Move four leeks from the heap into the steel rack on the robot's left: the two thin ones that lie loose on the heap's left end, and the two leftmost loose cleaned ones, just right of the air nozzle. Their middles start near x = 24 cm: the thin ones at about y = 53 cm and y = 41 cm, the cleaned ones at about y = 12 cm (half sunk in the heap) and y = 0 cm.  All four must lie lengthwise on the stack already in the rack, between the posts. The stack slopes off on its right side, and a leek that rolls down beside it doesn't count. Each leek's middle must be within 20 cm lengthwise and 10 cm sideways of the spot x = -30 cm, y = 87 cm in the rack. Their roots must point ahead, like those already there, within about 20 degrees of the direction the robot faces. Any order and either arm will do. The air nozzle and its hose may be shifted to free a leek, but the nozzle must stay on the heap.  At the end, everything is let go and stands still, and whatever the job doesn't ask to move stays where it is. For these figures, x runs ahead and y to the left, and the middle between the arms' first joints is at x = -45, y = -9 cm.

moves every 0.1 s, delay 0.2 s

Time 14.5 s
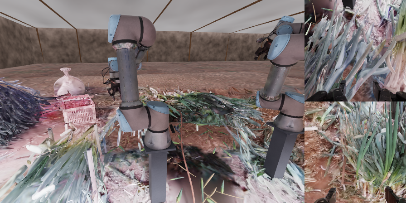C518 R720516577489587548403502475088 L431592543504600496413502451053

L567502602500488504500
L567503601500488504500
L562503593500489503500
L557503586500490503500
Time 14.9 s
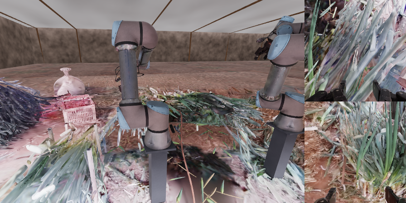C518 R720516577489587548403502475088 L447592568501600497418500443053

L545503567500492502500
L534503551500494502500
L522503533500496501500
L513502519
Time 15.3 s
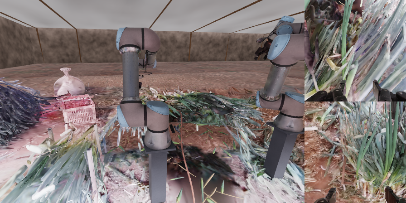C518 R720516577489587548403502475088 L460593589499600498423498436053

L507502510
L503502504
L501502501
L500502500
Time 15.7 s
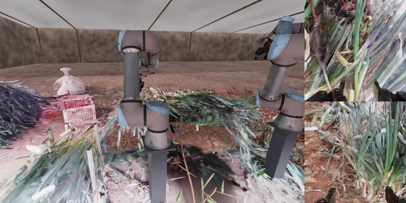C518 R720516577489587548403502475088 L464593595498600498425498434053

L500502500
hold
hold
hold
hold
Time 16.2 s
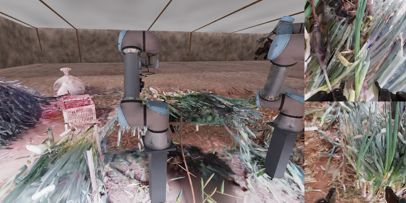C518 R720516577489587548403502475088 L464593595498600498425497434053

L500506500500500500476
L500512500500500500476
L500529500500500501476
L500544500
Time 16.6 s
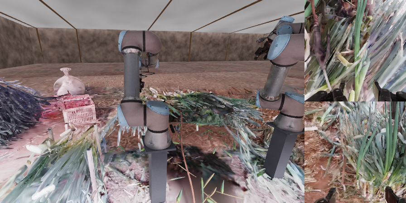C518 R720516577489587548403502475088 L464593596498600498425497434053

L501550500500500501487
L501550500
L501543499
L500536499
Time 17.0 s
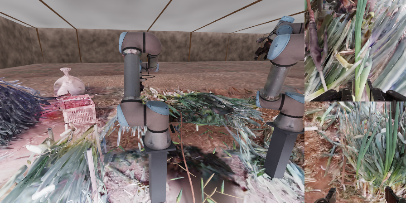C518 R720516577489587548403502475088 L464602596498600498425497434029

L500530499
L500525499
L500518499
L500512499
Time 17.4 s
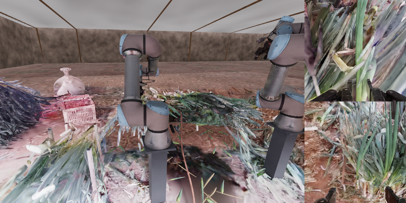C518 R720516577489587548403502475088 L464611596497600498425497434029

L500507499
L500504499
L500502499500499500471
L500500499500499500471
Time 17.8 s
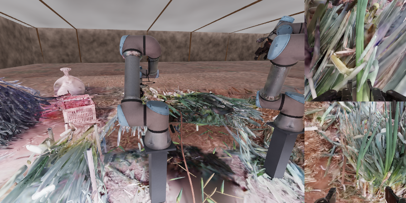C518 R720516577489587548403502475088 L464615596497600498425497434029

L500499499500500500471
hold
L501497497500500499480
L500494494500500499489
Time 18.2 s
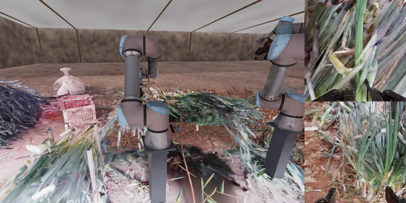C518 R720516577489587548403502475088 L464615595497600498426496433016

L500494494500500499489
L499494495500500499489
L499494498
L499495499
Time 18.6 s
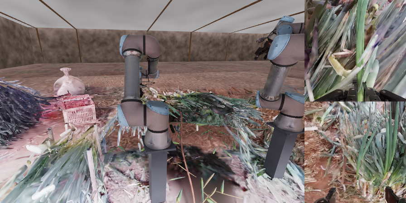C518 R720516577489587548403502475088 L464615594498600498426496433011

L499496500
L499496500
L499496500
L500497500
L500498501
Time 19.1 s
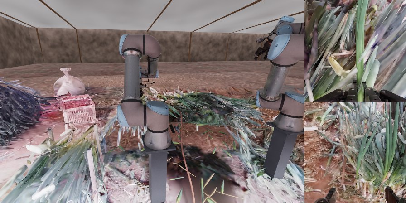C518 R720516577489587548403502475088 L464614594498600498426497433011

hold
hold
L499493500
L499487499
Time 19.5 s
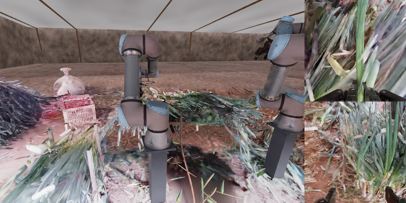C518 R720516577489587548403502475088 L464613594498600498426497433011

L497468497
L495452495
L490435486
L485424479
